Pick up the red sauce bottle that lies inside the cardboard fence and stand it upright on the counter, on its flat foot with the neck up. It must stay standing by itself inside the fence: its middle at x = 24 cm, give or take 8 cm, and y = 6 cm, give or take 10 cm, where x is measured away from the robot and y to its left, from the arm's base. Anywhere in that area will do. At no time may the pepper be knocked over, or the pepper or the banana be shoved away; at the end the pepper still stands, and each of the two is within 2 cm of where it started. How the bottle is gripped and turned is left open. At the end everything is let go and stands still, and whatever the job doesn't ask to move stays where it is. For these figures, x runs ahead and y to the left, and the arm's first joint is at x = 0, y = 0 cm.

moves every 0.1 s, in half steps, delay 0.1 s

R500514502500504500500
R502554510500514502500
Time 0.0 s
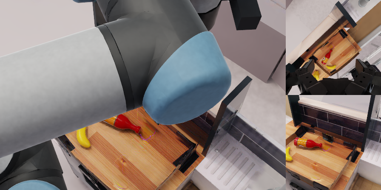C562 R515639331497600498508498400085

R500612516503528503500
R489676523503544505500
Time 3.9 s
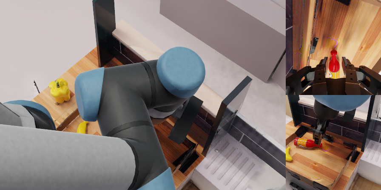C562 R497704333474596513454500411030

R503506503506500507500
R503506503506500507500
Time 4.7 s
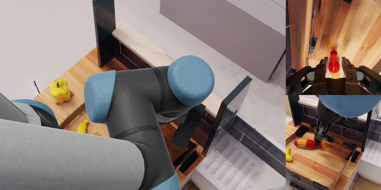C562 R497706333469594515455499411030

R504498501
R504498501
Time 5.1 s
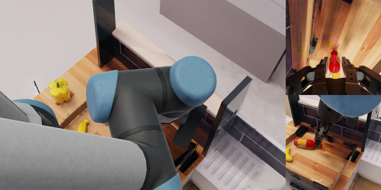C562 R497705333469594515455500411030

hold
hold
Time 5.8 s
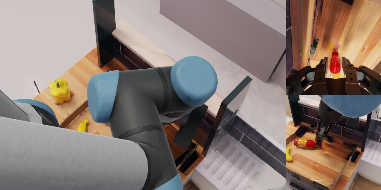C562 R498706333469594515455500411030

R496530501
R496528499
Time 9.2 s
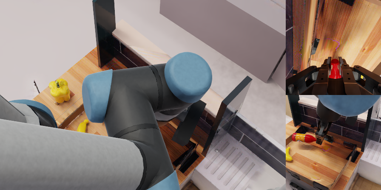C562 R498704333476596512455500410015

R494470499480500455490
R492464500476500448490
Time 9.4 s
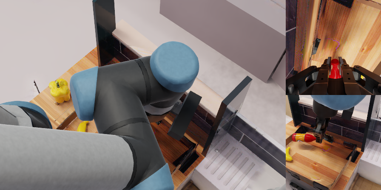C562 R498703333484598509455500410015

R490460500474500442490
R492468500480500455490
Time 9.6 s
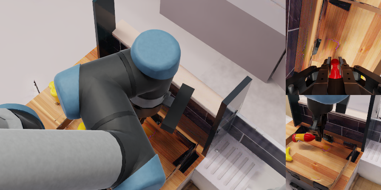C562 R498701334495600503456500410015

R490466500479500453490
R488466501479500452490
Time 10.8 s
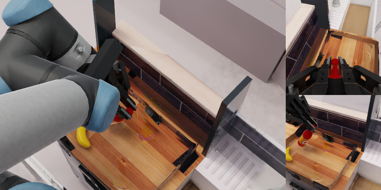C562 R493689334561574472456502410015

R493492506479498452490
R495494505478498450490
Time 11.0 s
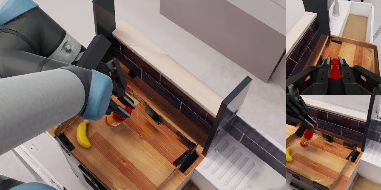C562 R493688334569566469457502410015

R495496505475498446490
R497498503474498442490
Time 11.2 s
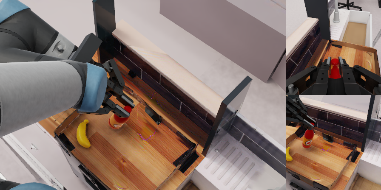C562 R493688334575557466457503410015

R499498504472498439490
R499498504479498452490
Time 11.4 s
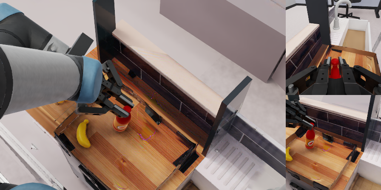C562 R492687334581545462457503410015

R499500504486498466490
R499500504492496481490
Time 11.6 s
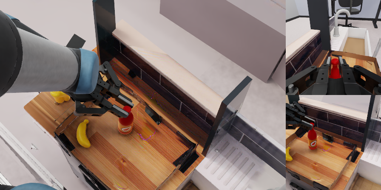C562 R492687334585535461457503410015

R498500502496498491490
hold
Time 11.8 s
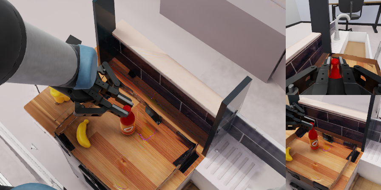C562 R492687334586532461458503409015

hold
hold
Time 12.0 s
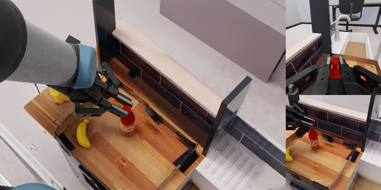C562 R492687334587531461458503409015

hold
hold
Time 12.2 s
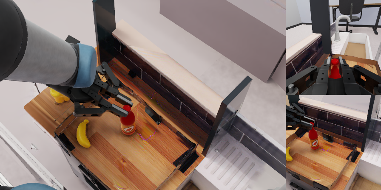C562 R492687334587530461458503409015

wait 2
R500504500
R500508500
R500512500
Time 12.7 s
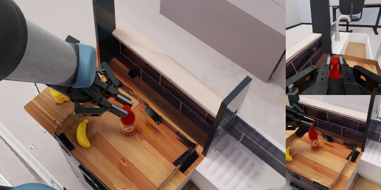C562 R492687335587530461458503409015

R500516500
R502516498
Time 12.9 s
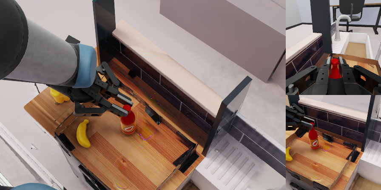C562 R492688335587531461458503409015

R502514498
R501510496
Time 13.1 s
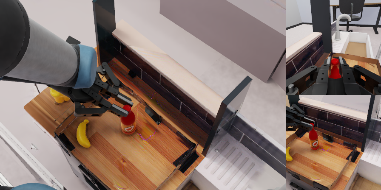C562 R492689335587531461458503409015

R501508496
R499506496500500500525
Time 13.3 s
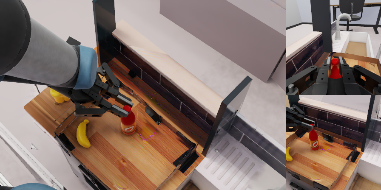C562 R492689335587531461458503409015

R499504496500500500525
R499502496500500500525
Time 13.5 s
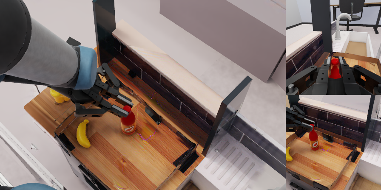C562 R492690335587531461458503409015

R499502496500500500525
R493494497498500500517
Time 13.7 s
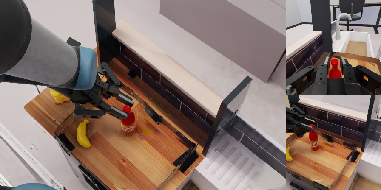C562 R492690335587531461458504409038

R490486500
R484476504
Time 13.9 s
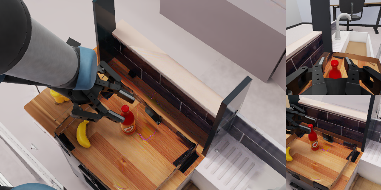C562 R492690335587531461459503409040

R481466508
R480460511
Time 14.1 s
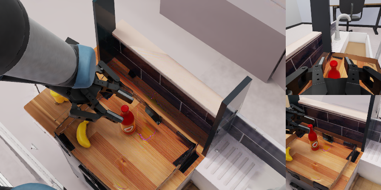C562 R491688335587530461459502409040

R478456511
R478454513
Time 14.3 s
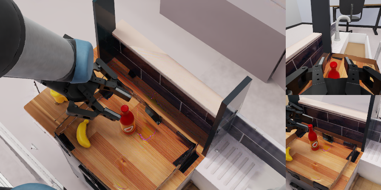C562 R490686335587530461459502409040

R480456513
R486466509
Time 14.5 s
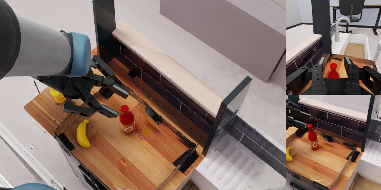C562 R489684336587530461459502409040

R490476509
R495484505
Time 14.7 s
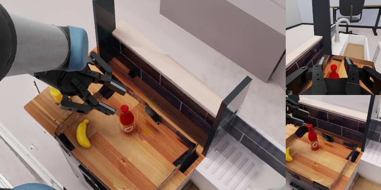C562 R488682336587530461459502409040

R497490505
R499492504
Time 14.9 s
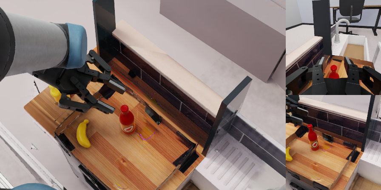C562 R488681336587530461459502409040

R499494504
R499496504
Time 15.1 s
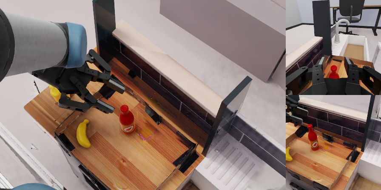C562 R487681336587530461459502409040

R498496502
hold
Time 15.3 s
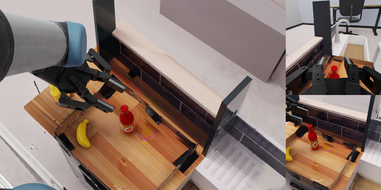C562 R487681337587530461458503409040

hold
hold
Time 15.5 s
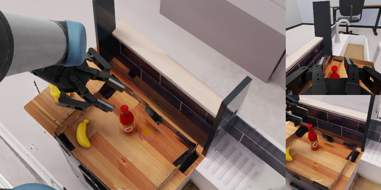C562 R487680337587531461458503409040

hold
hold
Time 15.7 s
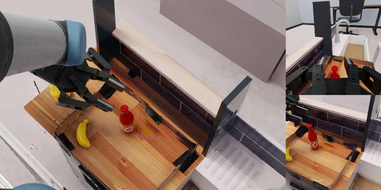C562 R487680337587531461458503409040

hold
hold
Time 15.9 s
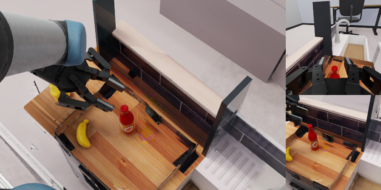C562 R487680337587531461458503409040

hold
hold
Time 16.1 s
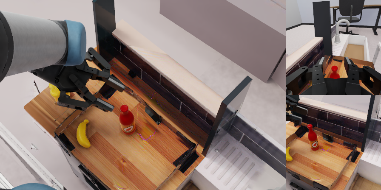C562 R487680337587531461458503409040

hold
hold
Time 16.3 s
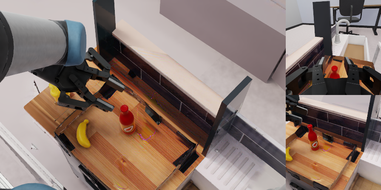C562 R487680337587531461458503409040

hold
hold
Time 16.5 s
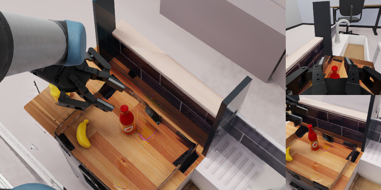C562 R487680337587531461458503409040

hold
hold
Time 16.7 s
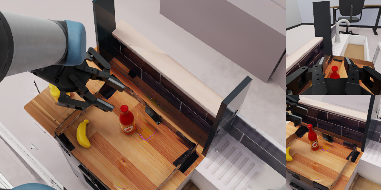C562 R487680337587531461458503409040

done
